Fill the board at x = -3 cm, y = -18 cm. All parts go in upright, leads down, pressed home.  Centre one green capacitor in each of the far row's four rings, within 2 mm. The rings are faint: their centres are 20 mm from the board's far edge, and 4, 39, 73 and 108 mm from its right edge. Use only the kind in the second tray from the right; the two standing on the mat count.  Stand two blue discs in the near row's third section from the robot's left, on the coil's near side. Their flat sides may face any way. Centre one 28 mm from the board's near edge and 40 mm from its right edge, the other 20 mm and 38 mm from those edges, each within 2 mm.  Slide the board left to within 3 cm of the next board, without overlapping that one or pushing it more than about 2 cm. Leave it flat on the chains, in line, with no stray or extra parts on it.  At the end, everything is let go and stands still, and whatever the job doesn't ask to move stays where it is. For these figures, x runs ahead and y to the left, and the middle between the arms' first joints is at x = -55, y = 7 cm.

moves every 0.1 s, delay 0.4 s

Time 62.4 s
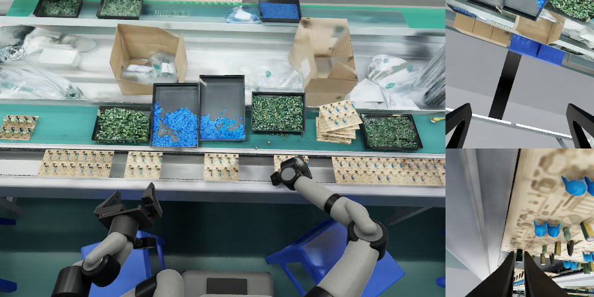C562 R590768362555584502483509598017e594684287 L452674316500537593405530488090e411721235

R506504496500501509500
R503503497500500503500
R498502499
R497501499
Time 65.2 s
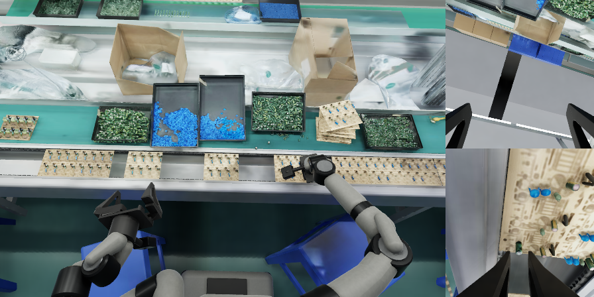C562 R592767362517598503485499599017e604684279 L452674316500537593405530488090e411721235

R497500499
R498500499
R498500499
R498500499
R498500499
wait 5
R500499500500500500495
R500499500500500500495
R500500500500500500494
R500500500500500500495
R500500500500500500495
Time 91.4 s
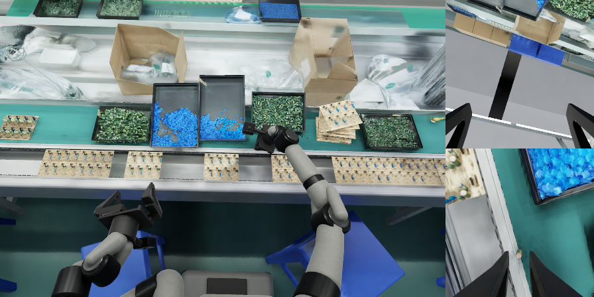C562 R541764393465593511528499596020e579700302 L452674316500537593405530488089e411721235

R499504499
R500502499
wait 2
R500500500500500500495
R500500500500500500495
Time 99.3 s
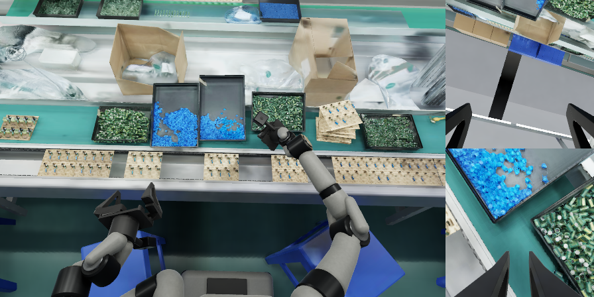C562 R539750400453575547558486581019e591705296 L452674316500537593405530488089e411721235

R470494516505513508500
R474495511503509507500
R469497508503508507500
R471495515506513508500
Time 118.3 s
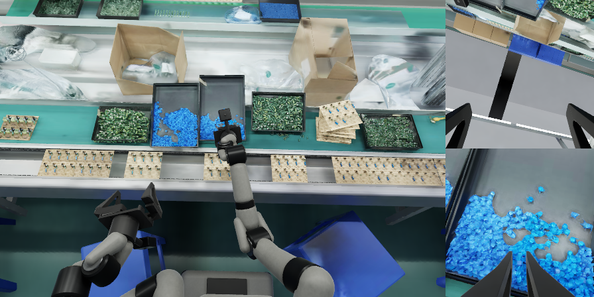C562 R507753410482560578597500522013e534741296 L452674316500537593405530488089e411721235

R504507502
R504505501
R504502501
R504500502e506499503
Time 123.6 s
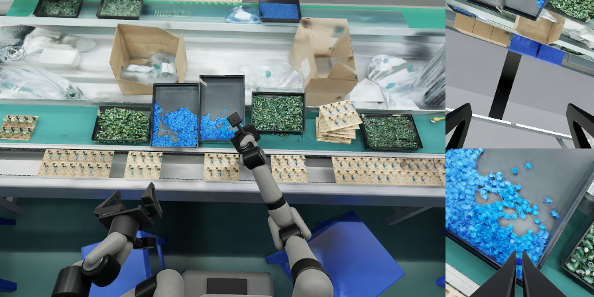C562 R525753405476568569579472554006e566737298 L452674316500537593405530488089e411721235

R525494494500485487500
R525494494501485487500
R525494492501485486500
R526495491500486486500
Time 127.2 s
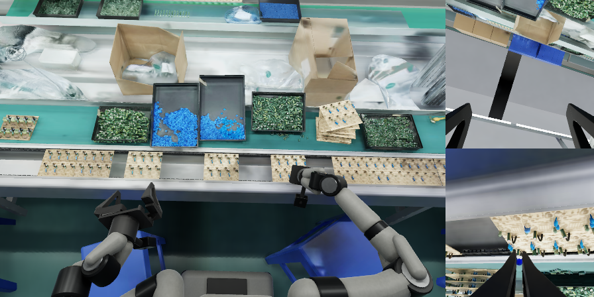C562 R583761362515587546403505522006e615690266 L452674316500537593405530488089e411721235

R496507501
R495508501
R496506501
R496503501
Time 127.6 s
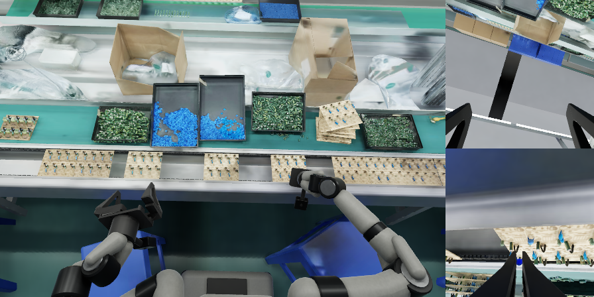C562 R584763361516587546403507521006e615691266 L452674316500537593405530488089e411721235

R496500502
R496500502
R496500502
R497500501
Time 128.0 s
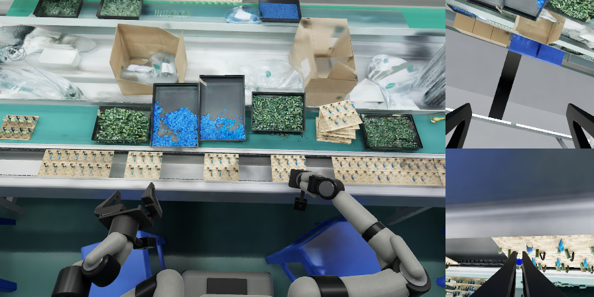C562 R583765361516587546403507521006e615692266 L452674316500537593405530488089e411721235

R498500501
hold
hold
hold
hold
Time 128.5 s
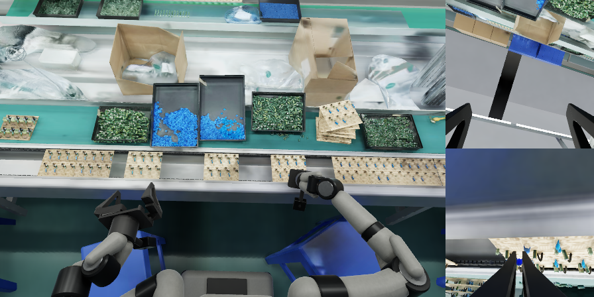C562 R582766361516587546402506521006e615693267 L452674316500537593405530488089e411721235

hold
R499502501
R497504501
R497506501
R499508500
R501509499
R501509499
R500508499
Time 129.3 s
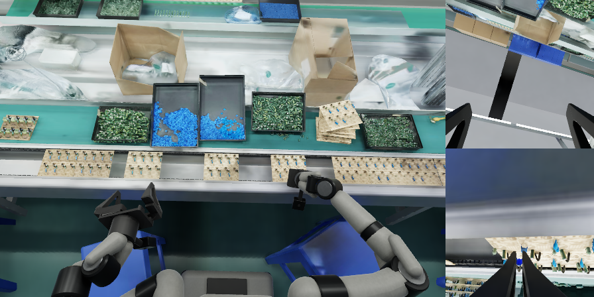C562 R581766362515587547402506520006e615693267 L452674316500537593405530488089e411721235

R500506498
R499507496
R499507495
R499507495
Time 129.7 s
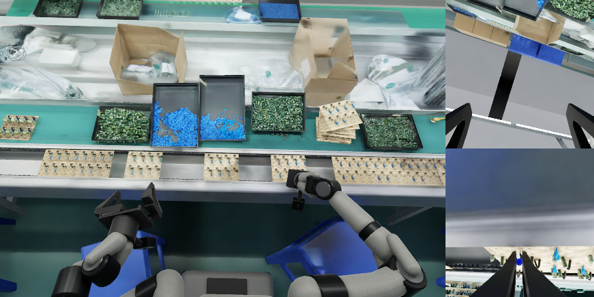C562 R582768363516587547402507521006e615694268 L452674316500537593405530488089e411721235

R499507495
R500507495
R499507495
R499506495
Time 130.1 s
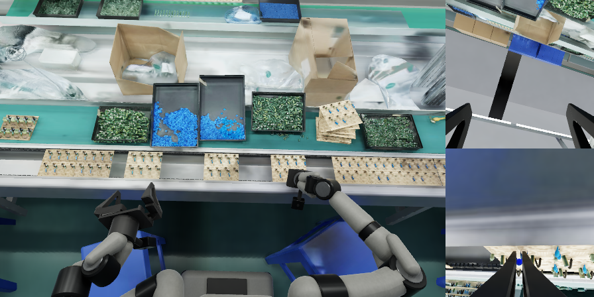C562 R582768363516586548402506521005e615695268 L452674316500537593405530488089e411721235

R499506495
R500506495
R500501498
R500495500
R499493501
R499491501
R500493501
R501494502
R502495501
R502495501
R501495501
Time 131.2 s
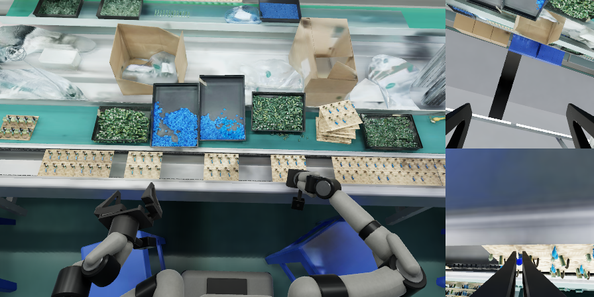C562 R581768363515587546402506520005e614694268 L452674316500537593405530488089e411721235

R501495501
R501496501
R501497501
hold
hold
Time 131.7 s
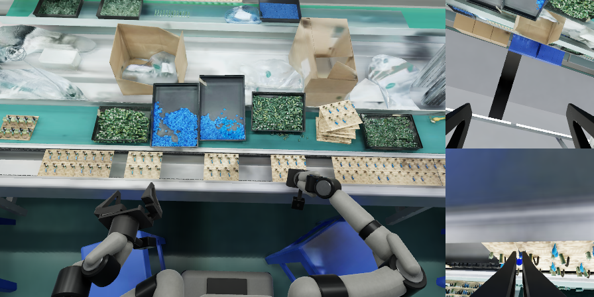C562 R582767363515587546402506520005e614694268 L452674316500537593405530488089e411721235

hold
hold
R500502497
R500504495
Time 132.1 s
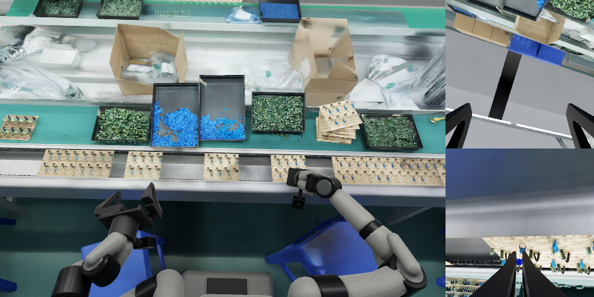C562 R582766363515587547402506520005e614694268 L452674316500537593405530488089e411721235

R500505495
R501506497
R501509498
R500511498
R500512498
R500511498
R499509498
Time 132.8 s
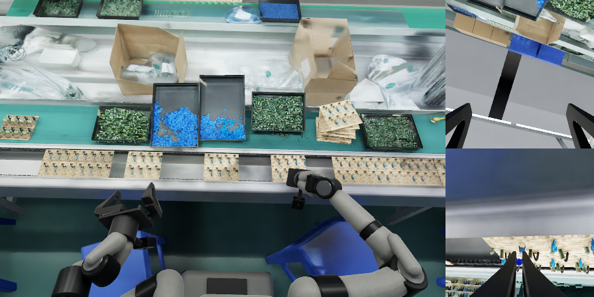C562 R581767363515587547402506521005e615694268 L452674316500537593405530488089e411721235

R498508498
R498507498
R498505499
R498504499
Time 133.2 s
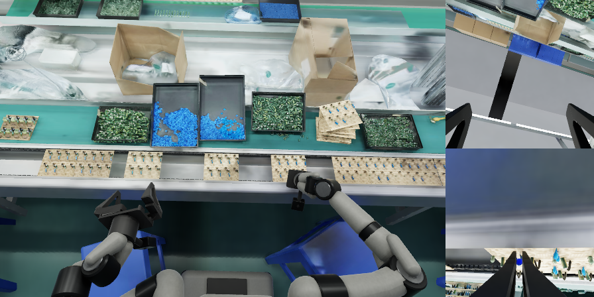C562 R582769362516587546403507521005e615695268 L452674316500537593405530488089e411721235

R498504499
R498504499
R498504499
R498503498
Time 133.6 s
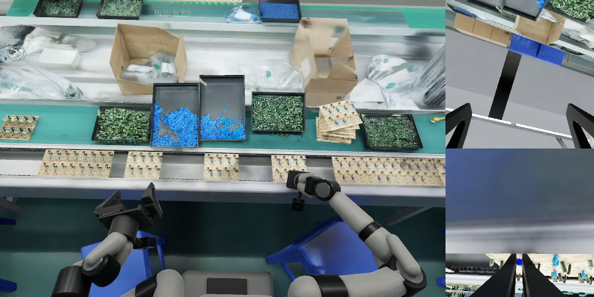C562 R582769362516587546402507521005e615695268 L452674316500537593405530488089e411721235

R499503498
R499503498
R500500499499499501514
R500498500499499500508
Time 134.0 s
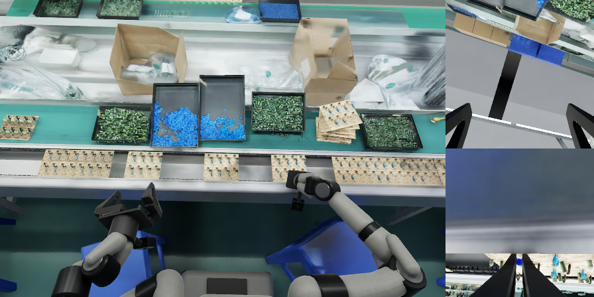C562 R582769362516587547402507521005e615695268 L452674316500537593405530488089e411721235

R501492500
R501485500
R503482503498507503500
R507480507496514506500
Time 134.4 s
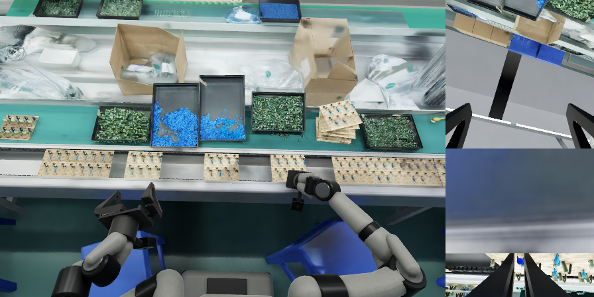C562 R582769363515587547402506520015e615695268 L452674316500537593405530488089e411721235

R510482509496517507500
R507484510496516507500
R506488508495516508500
R507488509496516508500
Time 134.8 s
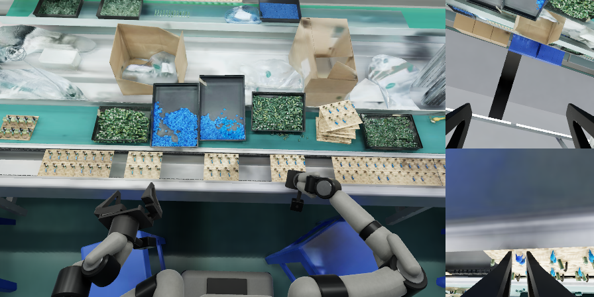C562 R582767361513591540404502527014e614694268 L452674316500537593405530488089e411721235

R507488509496516507500
R507488509495516508500
R507489509495516508500
R508489509495516508500
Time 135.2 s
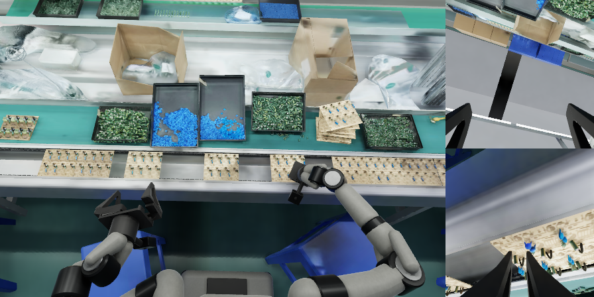C562 R584765363510595530413494548014e613694270 L452674316500537593405530488089e411721235

R507489509495516508500
R508490509495516508500
R507491509494516508500
R507492508494516508500
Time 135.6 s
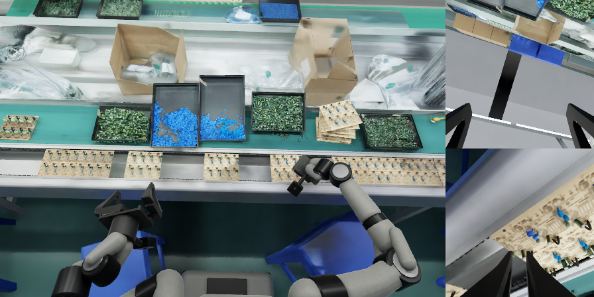C562 R586765365503598520427489567014e612695272 L452674316500537593405530488089e411721235

R506492508494516509500
R506493507494516509500
R507495506494516509500
R506496505494515509500
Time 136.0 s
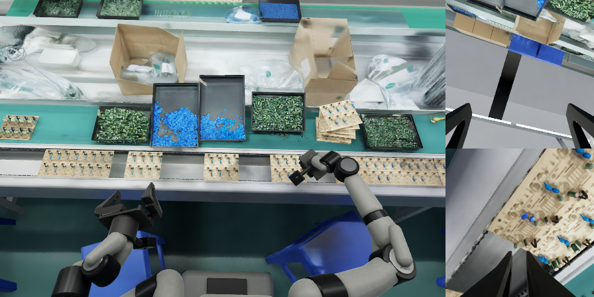C562 R589763368494599511448488585014e611697275 L452674316500537593405530488089e411721235

R506496506494515509500
R505495506494515509500
R504495505494516509500
R504496505494516509500
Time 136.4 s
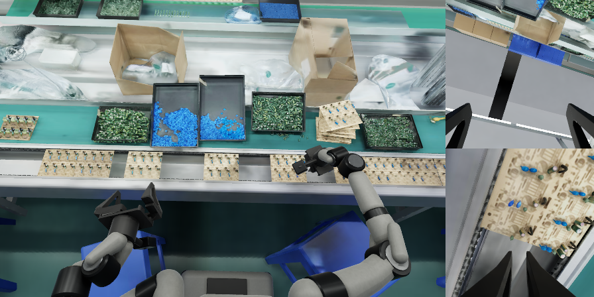C562 R592764370484599506467489594014e610698277 L452674316500537593405530488089e411721235

R504497505495511507500
R503499504497507505500
R502499504498506505500
R503498504497506505500
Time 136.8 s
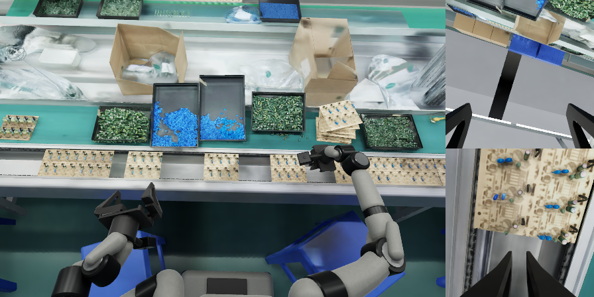C562 R594764371473596503490495599014e609701280 L452674316500537593405530488089e411721235

R503497503498505504500
R500495503499503503500e497494503
R499494502e498493502
R500491504
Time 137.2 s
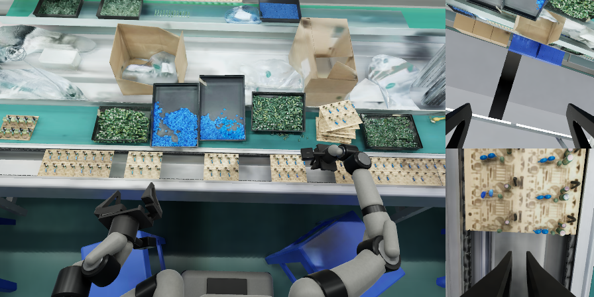C562 R596766373468595501500499600014e607702281 L452674316500537593405530488089e411721235

R499488506
R498489505
R498490504
R500492503
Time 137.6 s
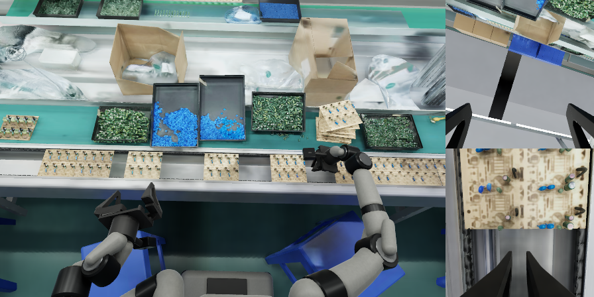C562 R597768372466594499503502600014e607702282 L452674316500537593405530488089e411721235

R501495502
R500497501
hold
hold
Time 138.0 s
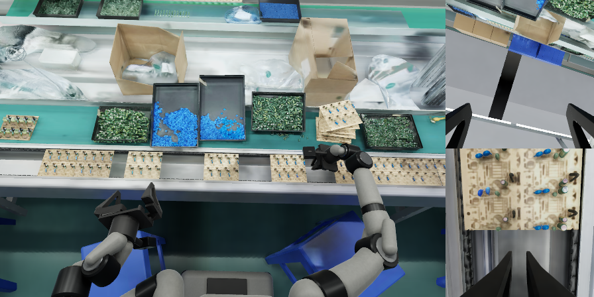C562 R596766373466594500503501600014e606702282 L452674316500537593405530488089e411721235

hold
R497507500500500500531
R494515500500500500531
R494517498500499499518
R494518497
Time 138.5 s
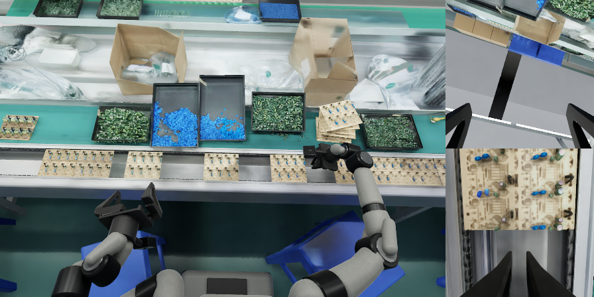C562 R596766373466594501503500600014e606702282 L452674316500537593405530488089e411721235

R492513497
R490509497
R481507497
R475505498
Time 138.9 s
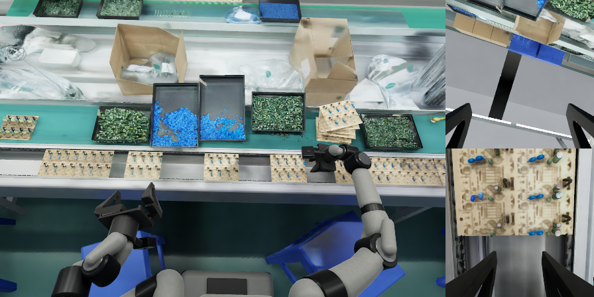C562 R594769374465594502503499600043e606703283 L452674316500537593405530488089e411721235

R472504498
R469501499
R468502498
R468503498
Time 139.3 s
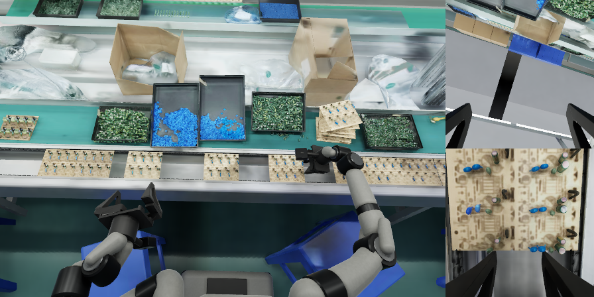C562 R588771373466594502503499600043e606703283 L452674316500537593405530488089e411721235

R469503499
R468503499
R473503498
R478503498
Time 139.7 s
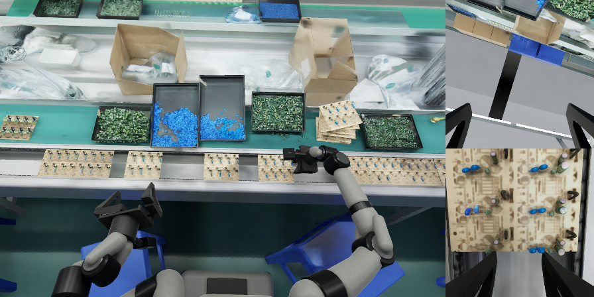C562 R576771374466594502503499600043e605703284 L452674316500537593405530488089e411721235

R486503498
R489503498
R493503498
R495503498
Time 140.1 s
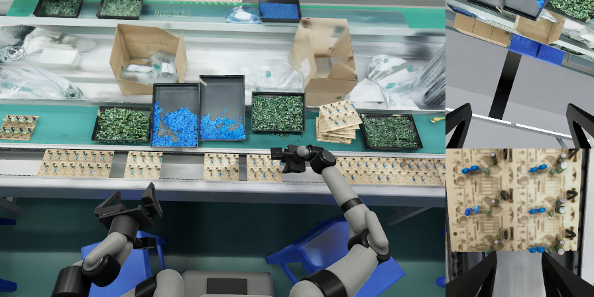C562 R566771374466594502502499600043e603703286 L452674316500537593405530488089e411721235

R500497498
R503491498
R501477498499500502500
R500467497499500503500
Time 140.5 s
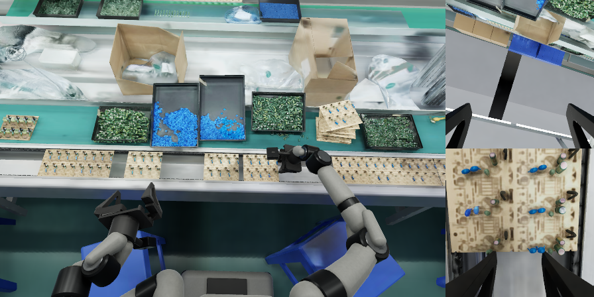C562 R564770374466594502502499600043e602703286 L452674316500537593405530488089e411721235

R496461499499501504500
R492461499499500505500
R489464497499500506500
R489466497499500506500
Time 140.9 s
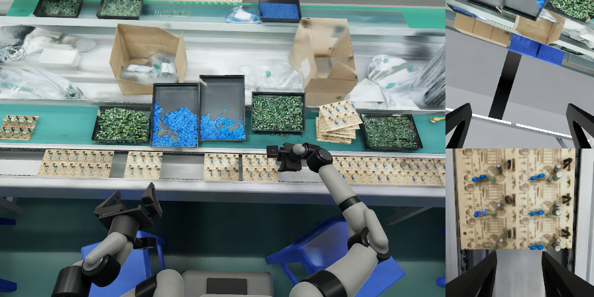C562 R563763374463593502502499600043e603701286 L452674316500537593405530488089e411721235

R495480497499500503500
R500494498
R502503497
R503504496
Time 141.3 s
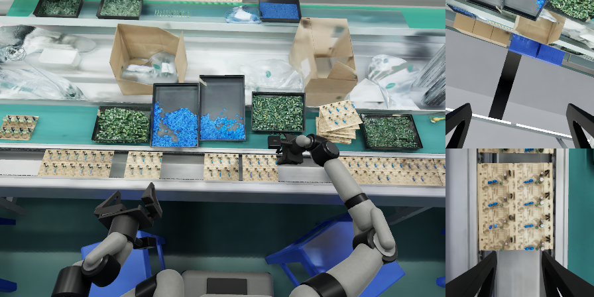C562 R558747374455589503502498600043e604696285 L452674316500537593405530488089e411721235

R503504496
R503504497
R502504498
R501503498
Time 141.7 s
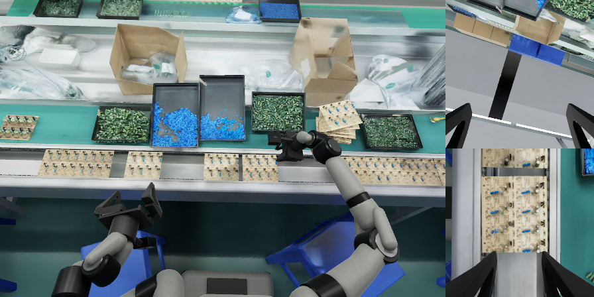C562 R557744375454589504502497600043e604694285 L452674316500537593405530488089e411721235

R500502499
hold
hold
hold
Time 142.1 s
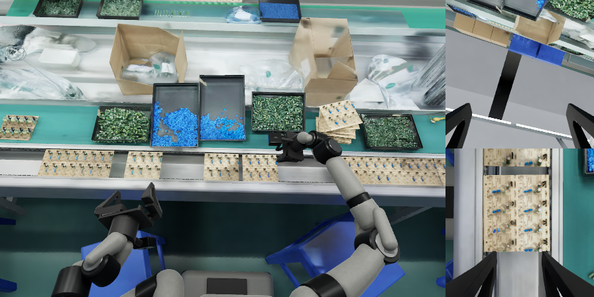C562 R557745374454589502502498600043e604695285 L452674316500537593405530488089e411721235

hold
hold
hold
hold
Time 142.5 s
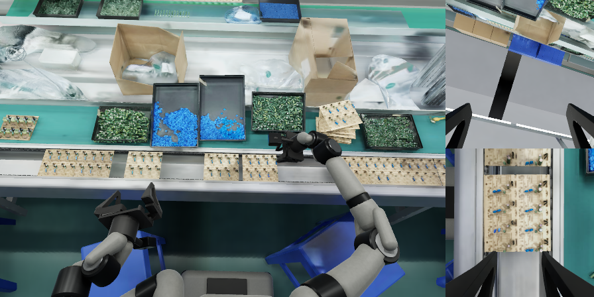C562 R557745374454589502502499600043e604695285 L452674316500537593405530488089e411721235

hold
hold
hold
hold
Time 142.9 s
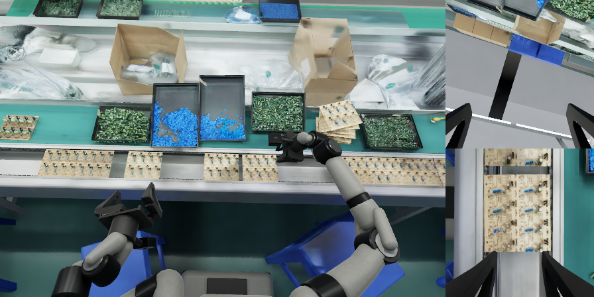C562 R557745374454589502502499600043e604695285 L452674316500537593405530488089e411721235

hold
hold
hold
hold
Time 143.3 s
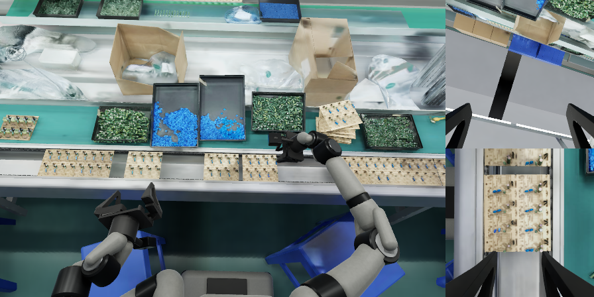C562 R557745374454589502502499600043e604695285 L452674316500537593405530488089e411721235

done
